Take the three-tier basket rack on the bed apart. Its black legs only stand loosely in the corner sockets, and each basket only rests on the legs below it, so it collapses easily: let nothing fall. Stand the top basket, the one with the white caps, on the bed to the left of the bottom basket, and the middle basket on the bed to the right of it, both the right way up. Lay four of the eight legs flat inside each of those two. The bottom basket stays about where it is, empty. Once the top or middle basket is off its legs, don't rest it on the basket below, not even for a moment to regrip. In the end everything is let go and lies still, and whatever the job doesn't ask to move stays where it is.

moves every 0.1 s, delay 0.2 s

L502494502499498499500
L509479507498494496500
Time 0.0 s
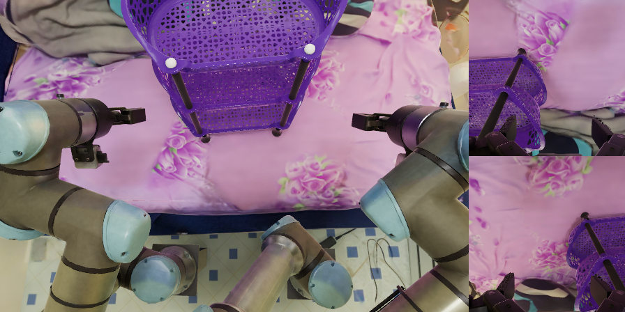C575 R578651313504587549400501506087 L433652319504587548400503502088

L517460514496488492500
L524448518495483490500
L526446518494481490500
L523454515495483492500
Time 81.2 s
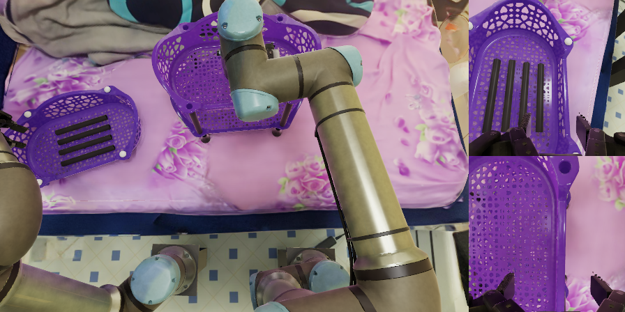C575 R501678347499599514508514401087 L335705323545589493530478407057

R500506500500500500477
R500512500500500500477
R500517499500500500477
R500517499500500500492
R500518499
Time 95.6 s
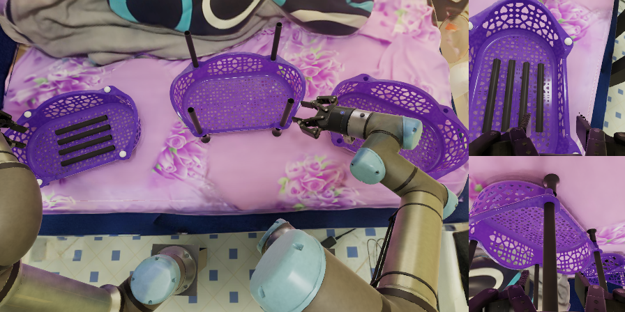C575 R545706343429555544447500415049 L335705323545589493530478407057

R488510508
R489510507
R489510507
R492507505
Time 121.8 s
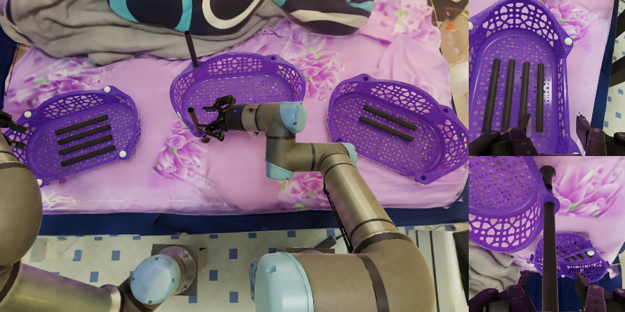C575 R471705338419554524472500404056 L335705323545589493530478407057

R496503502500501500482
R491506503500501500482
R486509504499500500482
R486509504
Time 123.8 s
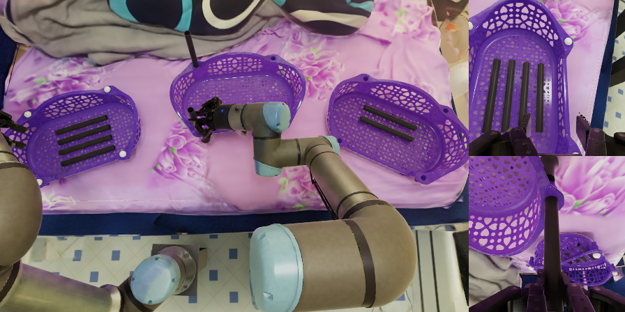C575 R462711341420554524471500404020 L335705323545589493530478407057

R500489499
R499483500
R499482501
R499482500
R500482500
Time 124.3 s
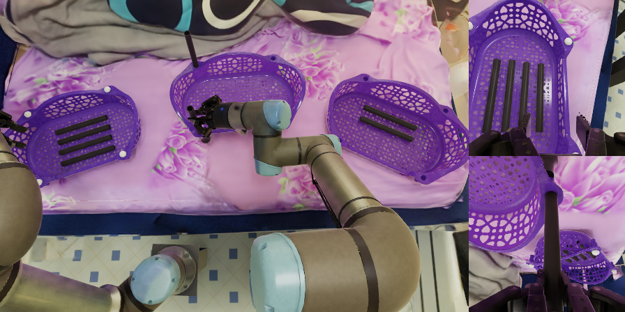C575 R462708341420555524471500404020 L335705323545589493530478407057

R500482500
R500482500
R500489500
R500495500
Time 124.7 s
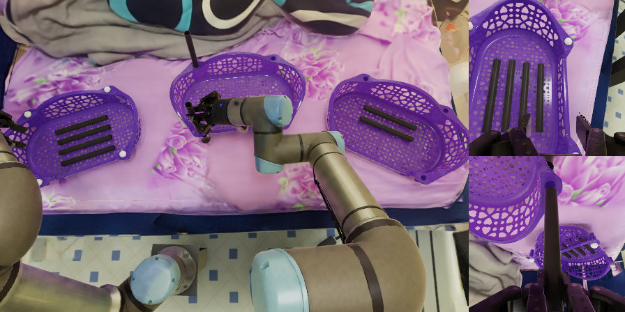C575 R462701341420555524471500404020 L335705323545589493530478407057

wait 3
R504499505500501499490
R516499518500503495490
R535499536500507489490
R555497550500509483490
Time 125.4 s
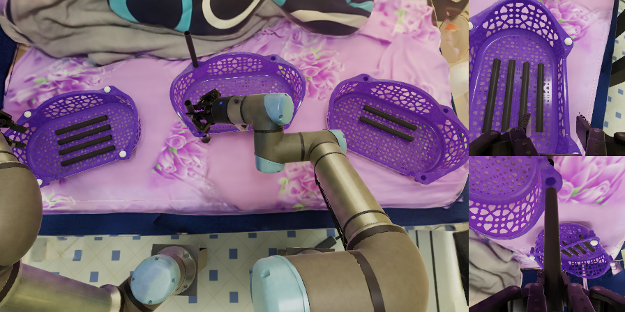C575 R463700342421556525471500404020 L335705323545589493530478407057

R573493555500511478490
R588487552499511475490
R600481544497511473490
R606475532495510473490
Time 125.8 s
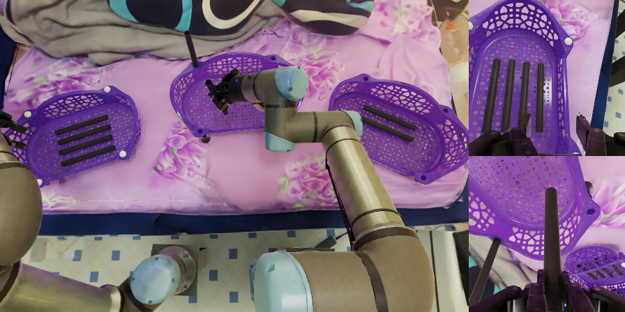C575 R484698359438571532461507408020 L335705323545589493530478407057

R605470519493509474490
R598467507493507476490
R585468498493505479490
R565473493494504484490
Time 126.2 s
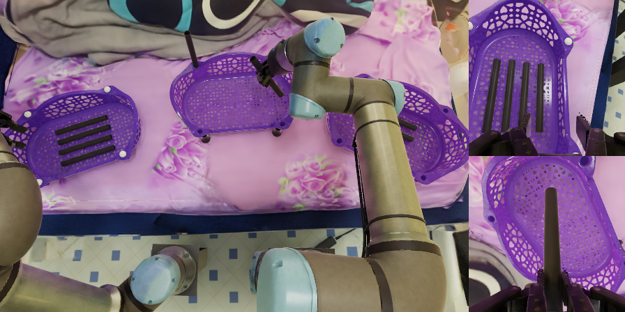C575 R522690370470590532454516413020 L335705323545589493530478407057

R540482493496503490490
R518491496498501496490
R505497499
hold
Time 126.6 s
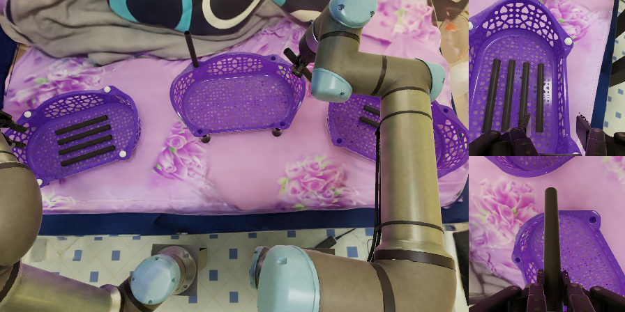C575 R543681368488596527453518414020 L335705323545589493530478407057

hold
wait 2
R507506501499501498490
R528524504497502494490
R557549505493503487490
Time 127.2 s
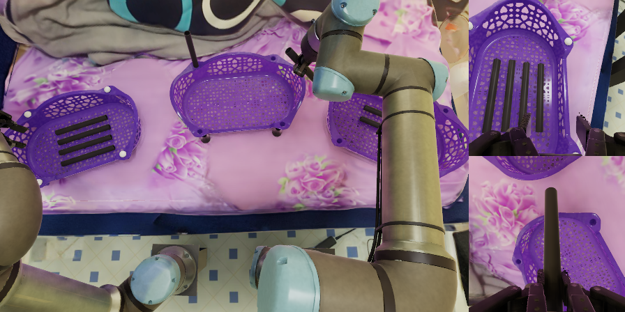C575 R544681368489596527453518414020 L335705323545589493530478407057

R585573502489503482490
R604587493486503478490
R615593481483503476490
R616591468480503475490
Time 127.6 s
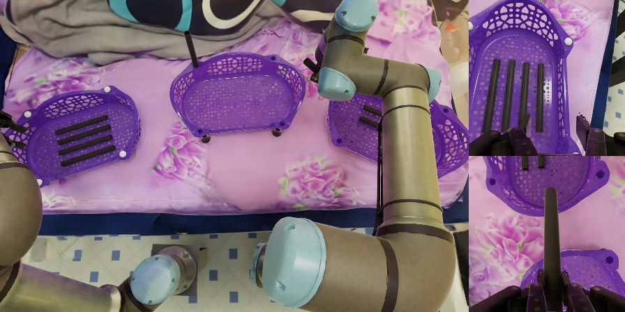C575 R566699369506598517453518413020 L335705323545589493530478407057

R609584457478502477490
R597573450478501480490
R579559449480501484490
R558542457484501487490
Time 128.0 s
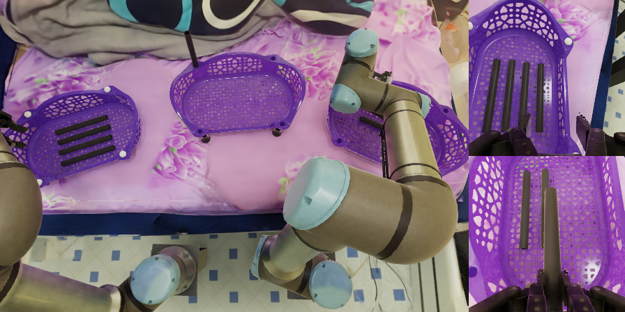C575 R607731357535593493455510411020 L335705323545589493530478407057

R535525471490501492490
R515511487495500497490
R504504496
hold
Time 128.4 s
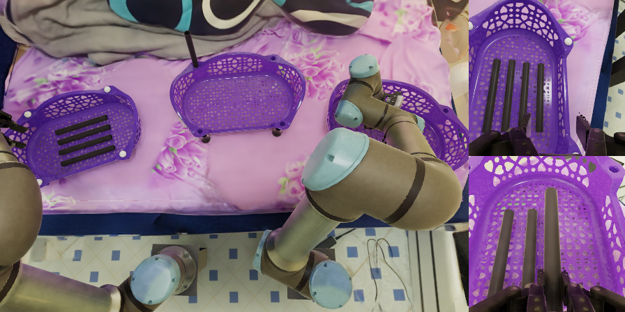C575 R627745344548584476455500411020 L335705323545589493530478407057

hold
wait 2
R500506500
R500512500
R500517499
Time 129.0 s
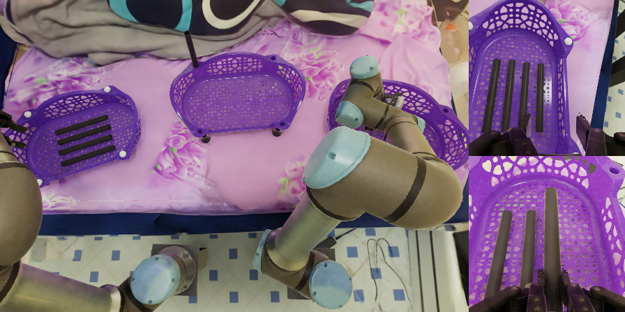C575 R627746343548584475455500411020 L335705323545589493530478407057

R499517499
R499517499
R499517500
R500517500
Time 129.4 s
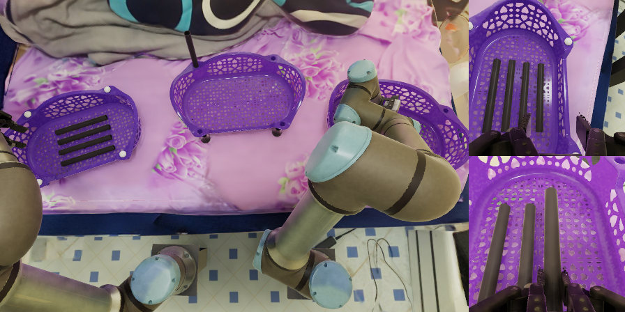C575 R627751343548584475455500411020 L335705323545589493530478407057

R500516500
R499510500
R499504499
R499501499500500500514
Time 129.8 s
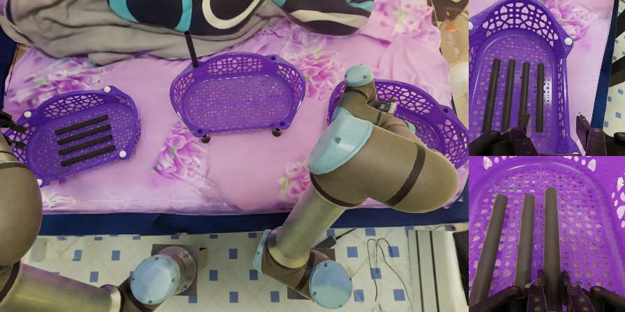C575 R628757343548584475455500411020 L335705323545589493530478407057

R499501499500500500513
R500500500500500500513
R500500500500500500508
hold
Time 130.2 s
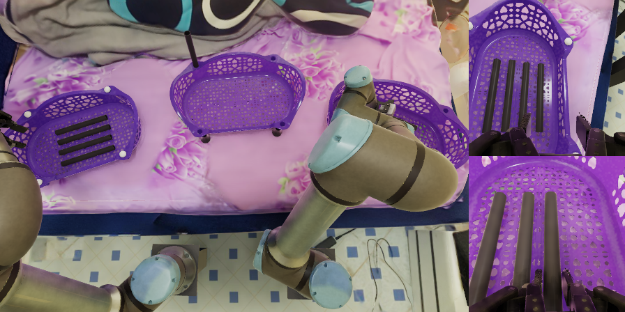C575 R627758343548584475455500411030 L335705323545589493530478407057

R500499500
R500493500500500500523
R500487500500500500523
R500482501500500499522
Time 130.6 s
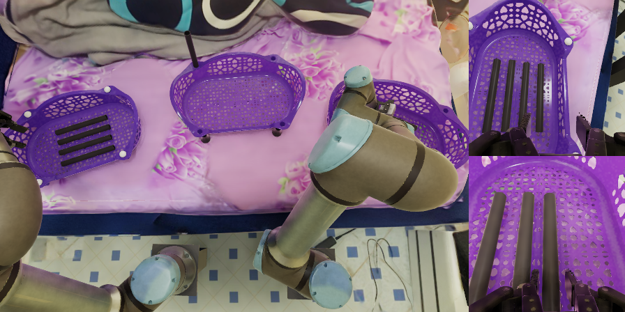C575 R627758343548584475455499411034 L335705323545589493530478407057

R500482501500500499510
R500482501
R500481501
R500481501
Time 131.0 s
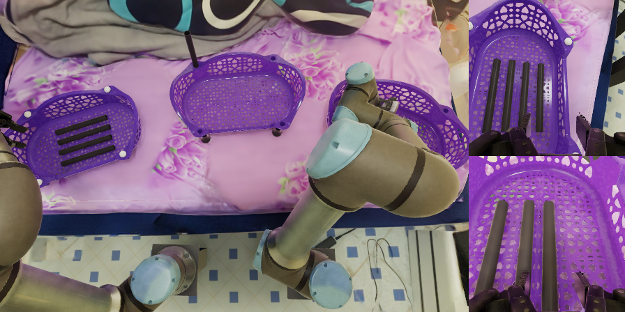C575 R627753343549584475455499411056 L335705323545589493530478407057

R500482501
R500489501
R500494501
R499498500
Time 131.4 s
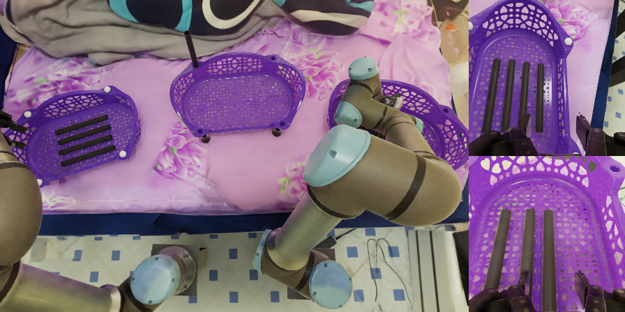C575 R627747343549584475455499411056 L335705323545589493530478407057

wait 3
R488477521507501501500
R459424561522504505500
R427371589534507509500
R443400562525505507500
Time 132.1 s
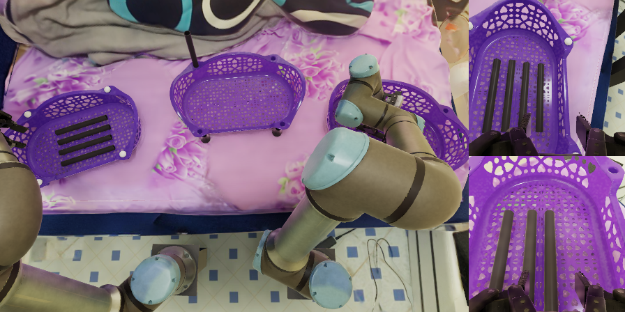C575 R625741347548585479454504411056 L335705323545589493530478407057

R456429534516503506500
R483474510505501503500
R487478509505501502500
hold
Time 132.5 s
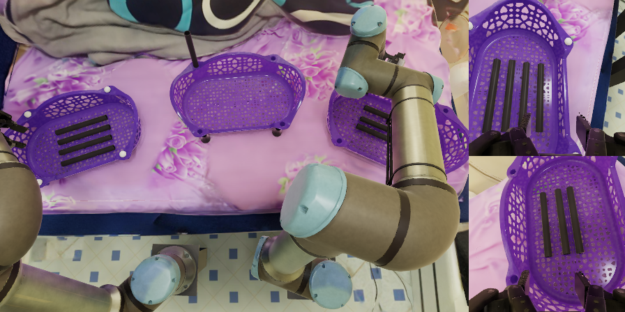C575 R606708368539592502448524418056 L335705323545589493530478407057

hold
hold
hold
R495502505501500501500
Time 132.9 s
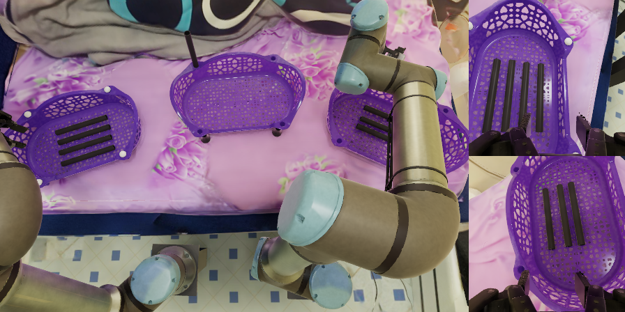C575 R604706369539592504447526419056 L335705323545589493530478407057

R482506518506501503500
R460511536513502507500
R437515553520503511500
R414517563524503516500
R394516568526503521500
R375512566527502526500
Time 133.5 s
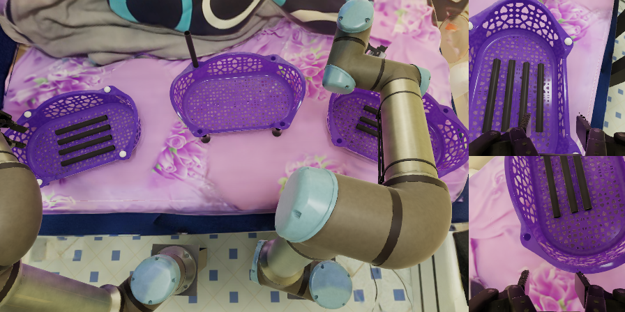C575 R588709383530593520442535426056 L335705323545589493530478407057

R361507558525500530500
R351501545523498533500
R348496529519495535500
R351491512515493535500
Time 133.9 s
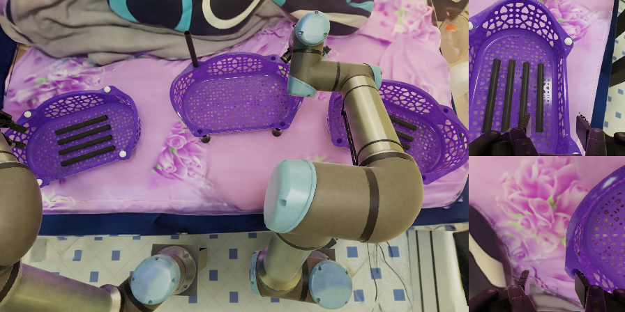C575 R543712406500586551428535440056 L335705323545589493530478407057

R362490496511491533500
R377489484507491529500
R399490478504491524500
R424492478502492518500
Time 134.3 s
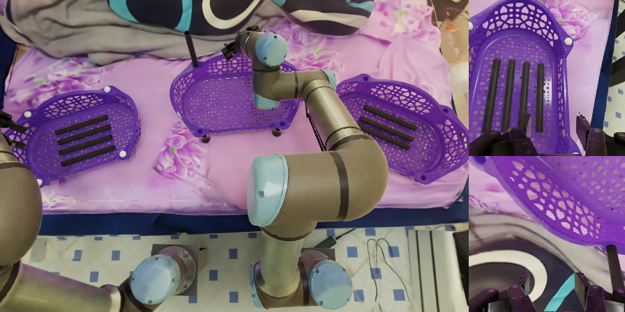C575 R490709411462567564423514438056 L335705323545589493530478407057

R454495484501494511500
R479499492500497505500
R494501498
R499502500
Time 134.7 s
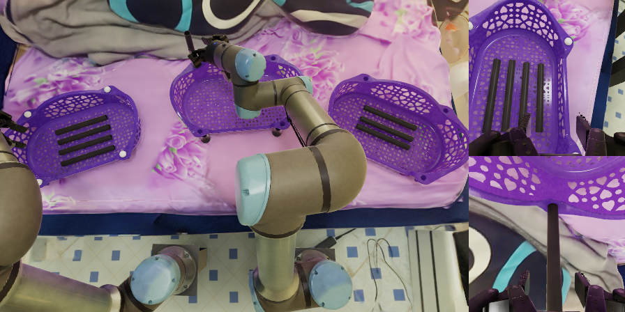C575 R465705404443555561427500432056 L335705323545589493530478407057

hold
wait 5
R496503504500500500482
R493506507500500500482
R490509510500500500482
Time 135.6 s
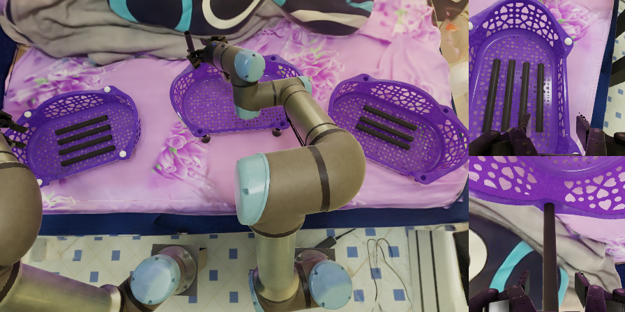C575 R464706404442554561427500431056 L335705323545589493530478407057

R491509510
R491509511
R491509510
R490509510
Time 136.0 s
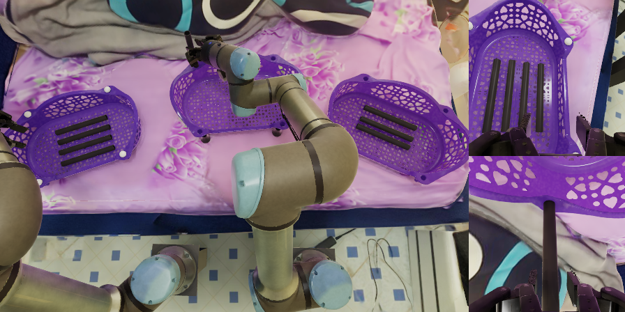C575 R461709407442554561427500431038 L335705323545589493530478407057

R493506507
R497503504500500500463
R500501501500500500463
R500501500500500500463
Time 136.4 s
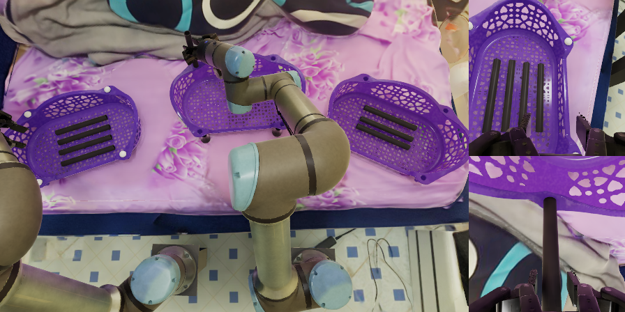C575 R458711410442554561427500431038 L335705323545589493530478407057

R500500500500500500478
R500500500500500500480
R500500500500500500480
R500500500500500500480
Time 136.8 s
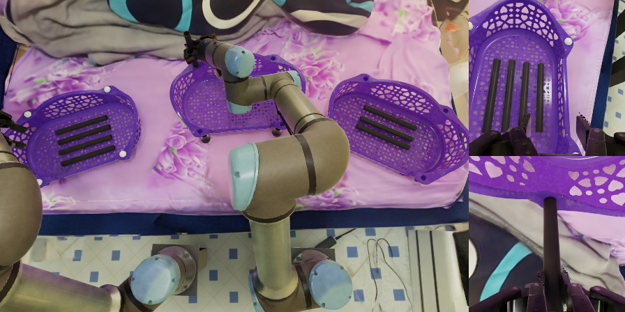C575 R458711410442554561427500431020 L335705323545589493530478407057

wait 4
R500494500
R500488500
R500483500
R500481500
R500481500
R501480500
R501480500
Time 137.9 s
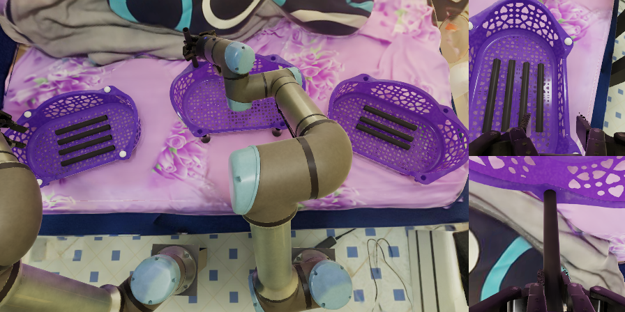C575 R458707411442554561427500431020 L335705323545589493530478407057

R500481500
R501487500
R501487500
R501485500
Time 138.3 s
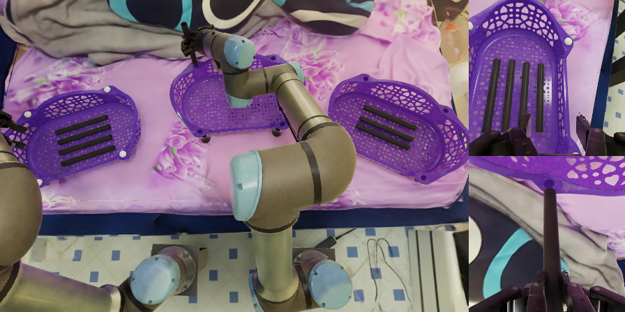C575 R457701410442554561428500431020 L335705323545589493530478407057

R501481500
R500481500
R501481500
R501481500
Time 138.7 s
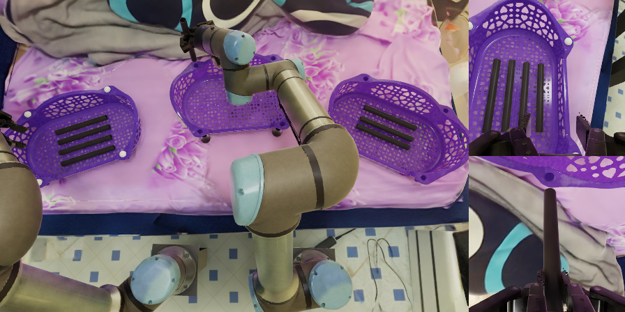C575 R457696410442554561428500431020 L335705323545589493530478407057

R501481500
R500481500
R500487500
R501493500
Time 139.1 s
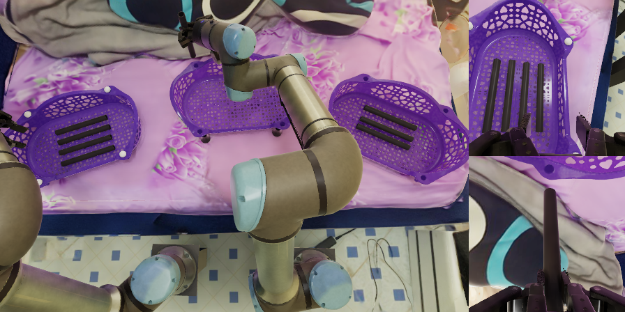C575 R457690410442554561427500431020 L335705323545589493530478407057

R501498500
R501498500
R501498500
R501498500
R501498500
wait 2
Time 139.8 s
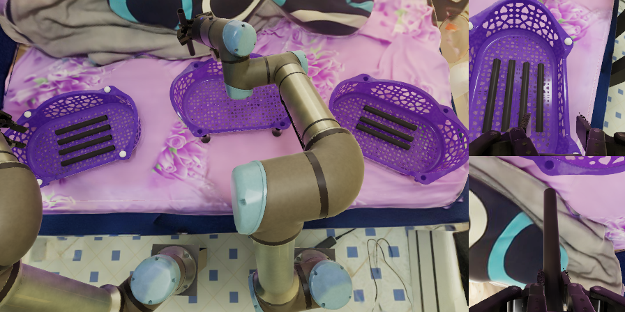C575 R458688411442554561427500431020 L335705323545589493530478407057

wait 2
R504500502500501498490
R518500507499503495490
R539500513498505490490
R560499518496506486490
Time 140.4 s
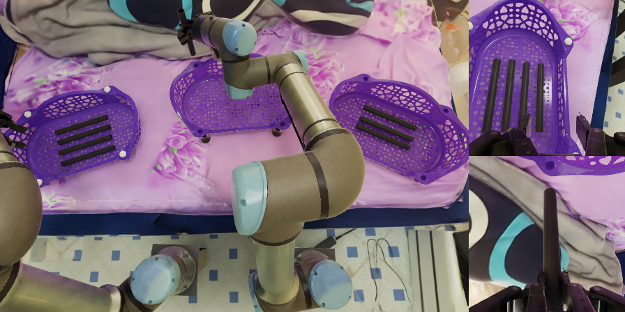C575 R459688411443555561427501432020 L335705323545589493530478407057

R578499518495507482490
R592497515493507479490
R602496507491507477490
R607494497489505476490
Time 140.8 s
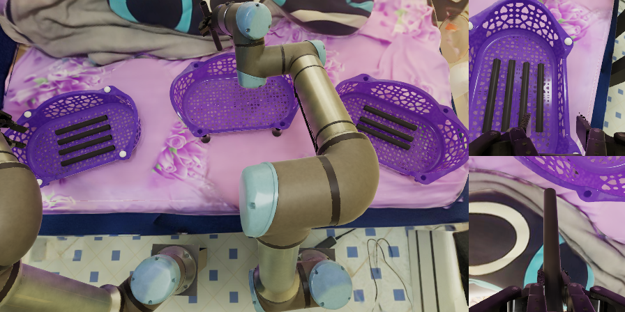C575 R481688417459568562423511437020 L335705323545589493530478407057

R608493486487504476490
R605490477486502477490
R597487471485501479490
R585487467486500482490
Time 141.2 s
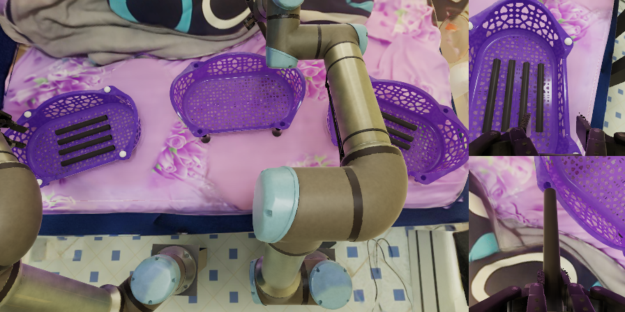C575 R520686415486584552425525439020 L335705323545589493530478407057

R569487468487500485490
R552490472490500489490
R532492482493499493490
R514497492497499497490
